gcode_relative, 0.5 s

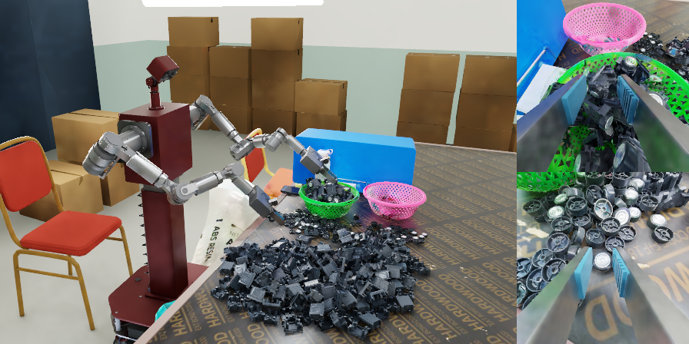R 533 40 19, 65 25 -71, 35 -93 -1, 23. L 699 266 146, 76 11 -64, 15 -99 1, 36. Camera 1034 -1616 863, -32 88 -34, 94 34 0

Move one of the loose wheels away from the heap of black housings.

T1 G91 G1 X0.0 Y0.2 Z10.9 A0.0 B0.0 C0.0 S0.0
T2 G91 G1 X-6.1 Y0.5 Z6.5 A-0.1 B-0.1 C-0.1 S36.3
